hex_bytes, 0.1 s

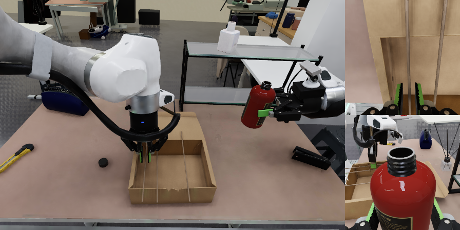R 279 334 476, -97 24 8, 9 0 100, 70. L -63 461 368, 0 98 -18, 100 0 4, 20. Camera 554, 3 62 78, 100 -4 0

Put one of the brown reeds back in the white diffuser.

800800800800800800A9E7FB7FF7FA800800800FFF
